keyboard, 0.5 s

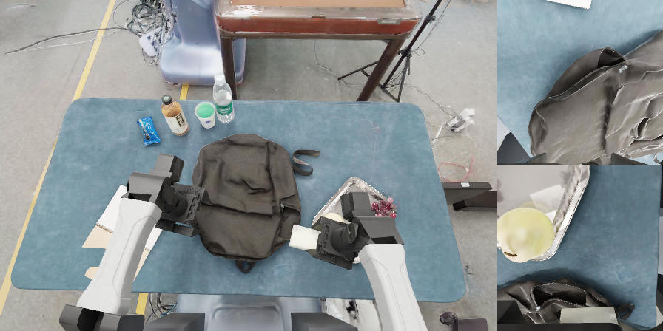R 162 754 100, -18 98 2, -29 -4 -96, 55. L -127 730 158, 19 98 1, 25 -6 97, 74. Camera 885, -1 92 39, 100 1 0

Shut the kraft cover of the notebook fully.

R> d52 s15 e5 x15 L> a20 f6 w11 i2 e9 j1
